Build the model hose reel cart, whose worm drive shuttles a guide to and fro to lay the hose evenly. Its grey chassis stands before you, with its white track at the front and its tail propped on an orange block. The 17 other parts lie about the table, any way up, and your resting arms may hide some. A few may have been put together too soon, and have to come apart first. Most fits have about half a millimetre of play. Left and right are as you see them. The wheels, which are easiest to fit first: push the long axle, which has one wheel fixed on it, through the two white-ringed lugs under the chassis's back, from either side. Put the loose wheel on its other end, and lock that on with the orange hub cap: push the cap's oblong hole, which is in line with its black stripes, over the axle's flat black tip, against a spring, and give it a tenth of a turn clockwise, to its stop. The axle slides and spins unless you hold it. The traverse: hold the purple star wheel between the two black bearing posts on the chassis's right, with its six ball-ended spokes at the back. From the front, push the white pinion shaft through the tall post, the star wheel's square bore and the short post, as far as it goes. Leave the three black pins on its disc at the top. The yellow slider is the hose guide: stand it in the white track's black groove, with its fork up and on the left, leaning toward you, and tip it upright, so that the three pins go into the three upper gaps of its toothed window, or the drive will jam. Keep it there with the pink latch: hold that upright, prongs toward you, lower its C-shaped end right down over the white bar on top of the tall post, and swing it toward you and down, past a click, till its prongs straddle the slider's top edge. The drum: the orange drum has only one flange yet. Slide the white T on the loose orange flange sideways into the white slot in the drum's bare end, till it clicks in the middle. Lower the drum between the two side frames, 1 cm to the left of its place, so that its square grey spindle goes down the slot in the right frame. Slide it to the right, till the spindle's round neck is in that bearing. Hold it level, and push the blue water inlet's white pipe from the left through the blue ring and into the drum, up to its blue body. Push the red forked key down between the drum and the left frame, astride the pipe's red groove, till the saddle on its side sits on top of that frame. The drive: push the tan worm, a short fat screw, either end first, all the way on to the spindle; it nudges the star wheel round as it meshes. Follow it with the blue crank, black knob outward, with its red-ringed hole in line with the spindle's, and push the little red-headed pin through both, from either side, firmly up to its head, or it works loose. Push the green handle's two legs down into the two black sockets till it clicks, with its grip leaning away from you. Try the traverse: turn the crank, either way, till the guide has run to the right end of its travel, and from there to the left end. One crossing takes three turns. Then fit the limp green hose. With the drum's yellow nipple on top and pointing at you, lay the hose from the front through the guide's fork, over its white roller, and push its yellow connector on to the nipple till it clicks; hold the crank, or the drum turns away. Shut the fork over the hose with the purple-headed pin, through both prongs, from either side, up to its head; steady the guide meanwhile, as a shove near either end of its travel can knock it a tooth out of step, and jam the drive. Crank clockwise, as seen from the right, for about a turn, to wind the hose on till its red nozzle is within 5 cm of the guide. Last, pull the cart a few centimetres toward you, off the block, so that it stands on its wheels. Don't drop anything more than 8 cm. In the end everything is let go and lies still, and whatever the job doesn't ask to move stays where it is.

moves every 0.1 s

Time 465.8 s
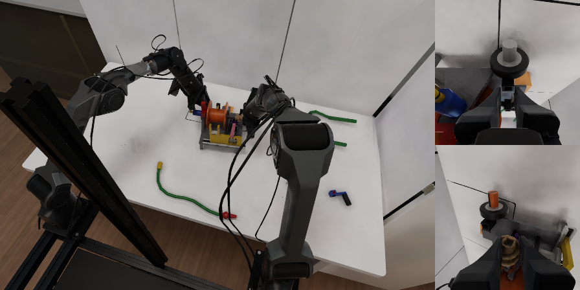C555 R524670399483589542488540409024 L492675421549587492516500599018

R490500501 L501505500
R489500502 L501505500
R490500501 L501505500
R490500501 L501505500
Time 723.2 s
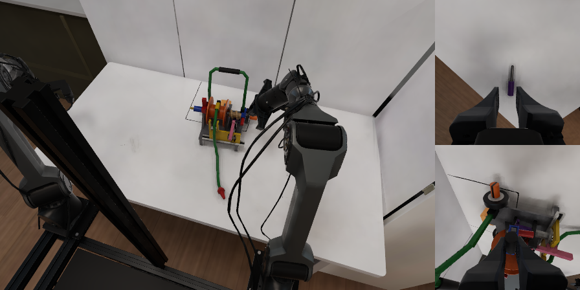C555 R528661400463585538480533408015 L359678406513599503551496414025

L487509489501504498506
L490509491501503498500
L491510493
L494510494
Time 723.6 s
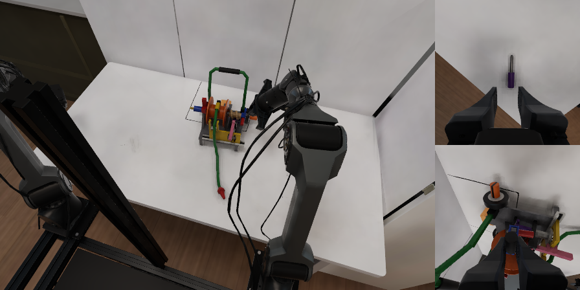C555 R528661400463585538480533408015 L354679403514599504548497412029

L496510494500501498500
L497509495
L497509495
L497509495500501498500
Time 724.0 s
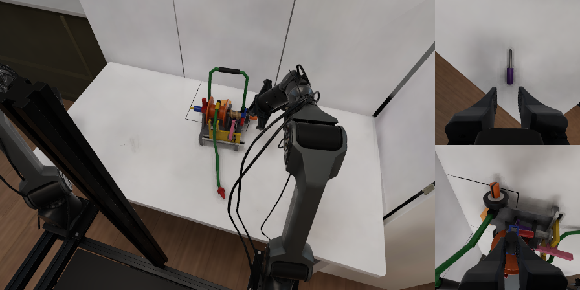C555 R528661400463585538480533408015 L352681401514599504546497411029

L497509496
L499507497
L501506499
L502505500
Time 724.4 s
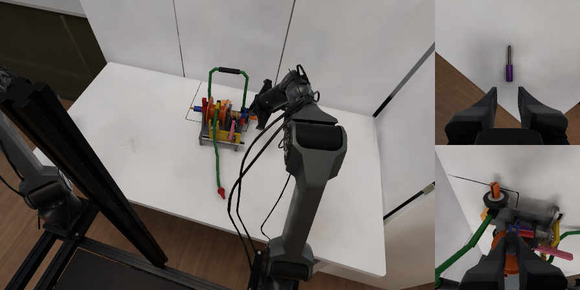C555 R528661400463585538480533408015 L351682400515599504545497411029

L503504500
L503504500
L503504500
L502504500
L501503500
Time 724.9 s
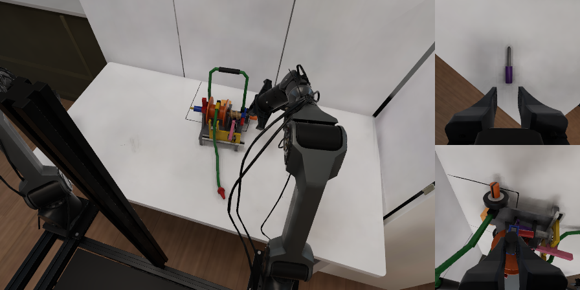C555 R528661400463585538480533408015 L352683400516599504546496411029

hold
hold
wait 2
L502509500501500501500
L505519500502500502500
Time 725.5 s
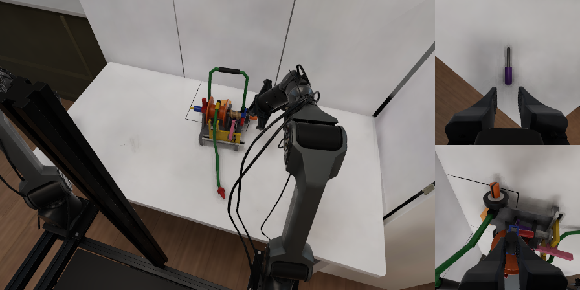C555 R528661400463585538480533408015 L352684400516599504546496411029

L506525500503501502500
L506525501503501502500
L505520503
L505517503
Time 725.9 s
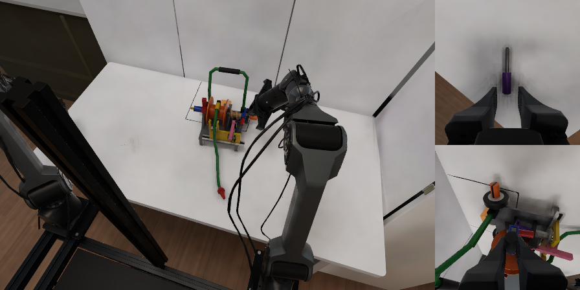C555 R528661400463585538480533408015 L353692400514599507547500412029

L504510503
L503505502
L503501502
L503500501
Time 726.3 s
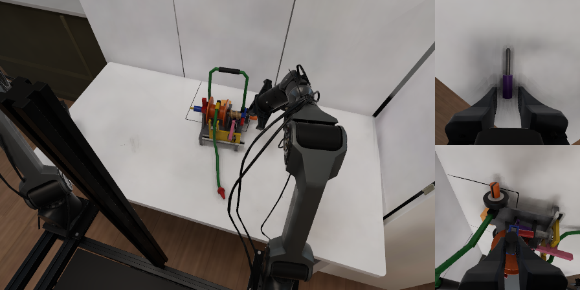C555 R528661400463585538480533408015 L353694400514599507547500412029

L503500501500501500471
L503500501500501500471
L503500501500501500485
L502500501500500500489
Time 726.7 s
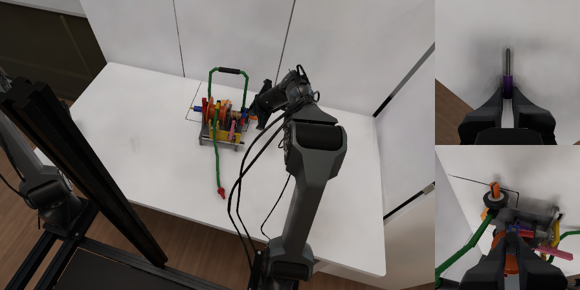C555 R528661400463585538480533408015 L354694400514599507546500411012

L501500500500500500489
L501500500500500499489
L500484500
L499469499
L499471499
L496479501
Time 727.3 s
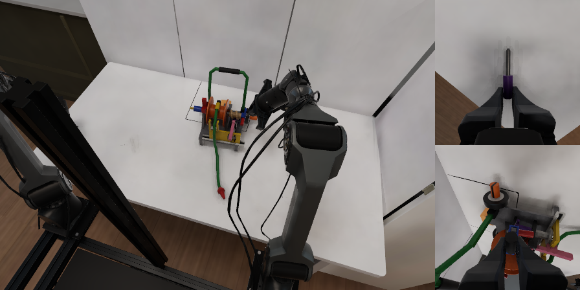C555 R528661400463585538480533408015 L355688400515599507546499411012

L495490500
L495493500
L495494500
L495494500
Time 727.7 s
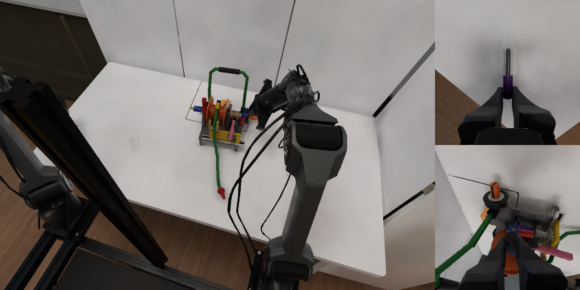C555 R528661400463585538480533408015 L355688400516599507545499411012

L495494500
L497496501
L498498500
hold
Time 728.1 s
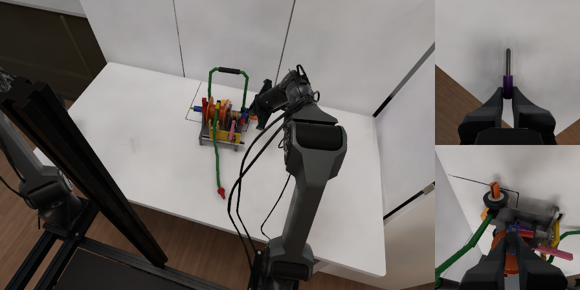C555 R528661400463585538480533408015 L354686400515599507545500411012

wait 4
L515498499501502500490
L530495499502505500490
L542494498503507500490
L534497499502505500490
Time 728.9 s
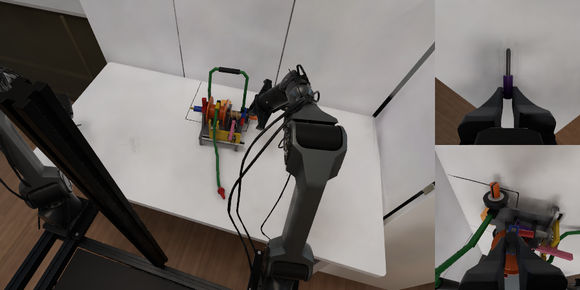C555 R528661400463585538480533408015 L361684399515599508540501409012

L534497500503504499490
L537497500503504499490
L544495499504506499490
L533497500503504499490
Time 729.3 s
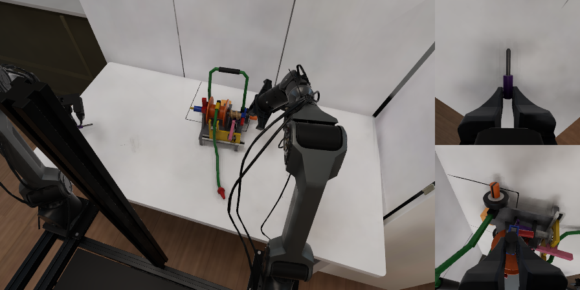C555 R528661400463585538480533408015 L373682399515598509535503406012

L533497499502504499490
L537496499503504499490
L545495498503506499490
L532497499503504499490
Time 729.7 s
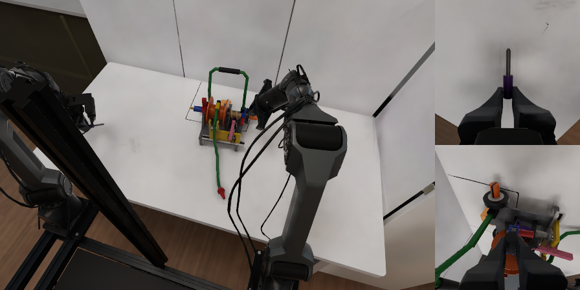C555 R528661400463585538480533408015 L384680398517598510528505404012

L532497499503504499490
L536496499503504499490
L545495498503506499490
L533497498502504499490
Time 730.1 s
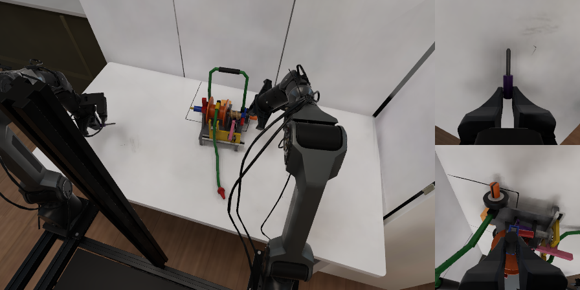C555 R528661400463585538480533408015 L394678398518598511523507403012

L532497498502504499490
L535496498503505499490
L543494497504506499490
L530497498503504499490
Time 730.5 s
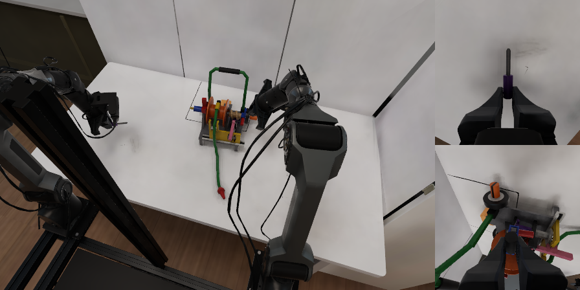C555 R528661400463585538480533408015 L406675397520597513517510402012

L530497498503504500490
L534496498503505500490
L543494497503507500490
L531495500503505499490
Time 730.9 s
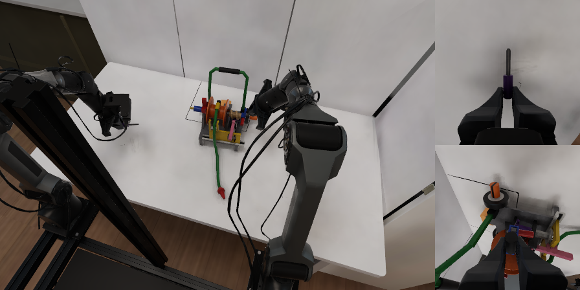C555 R528661400463585538480533408015 L417674395521597513511511401012

L532494502504505499490
L536493502504505499490
L544491501505506499490
L532494502504504499490
